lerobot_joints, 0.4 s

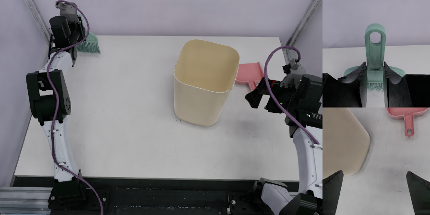R joints -14 59 48 -25 -25 4, 308 -310 203, 82 22 -53, 7 -95 -30, 96. L joints 9 132 102 18 11 2, 663 378 170, 98 -4 -21, -4 -100 0, 24. Camera -173 12 956, 50 2 -87, 2 -100 -1
{"right_j1.pos": -14.3, "right_j2.pos": 59.5, "right_j3.pos": 47.8, "right_j4.pos": -24.5, "right_j5.pos": -24.9, "right_j6.pos": 3.9, "right_grip.pos": 100, "left_j1.pos": 9.0, "left_j2.pos": 132.4, "left_j3.pos": 102.2, "left_j4.pos": 17.5, "left_j5.pos": 11.3, "left_j6.pos": 1.5, "left_grip.pos": 25}

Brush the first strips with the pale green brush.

{"right_j1.pos": -14.3, "right_j2.pos": 59.5, "right_j3.pos": 47.8, "right_j4.pos": -24.5, "right_j5.pos": -24.9, "right_j6.pos": 3.9, "right_grip.pos": 100, "left_j1.pos": 9.7, "left_j2.pos": 120.0, "left_j3.pos": 78.6, "left_j4.pos": 29.6, "left_j5.pos": 10.0, "left_j6.pos": 1.3, "left_grip.pos": 0}
